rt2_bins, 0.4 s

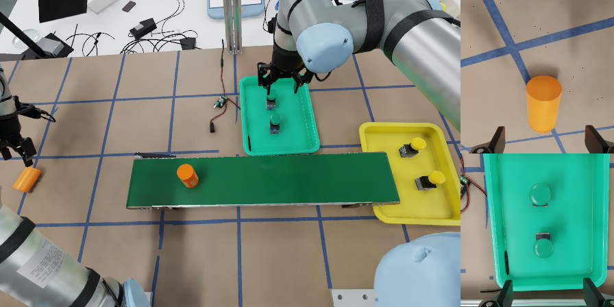R 630 -131 220, 0 0 -100, 1 -100 0, 71. L 496 703 86, -54 18 -82, -31 -95 0, 82. Camera 184 -18 792, 41 5 -91, -1 -100 -6

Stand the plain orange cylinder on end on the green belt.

0 128 128 128 128 128 128 50 122 129 116 128 128 128 19
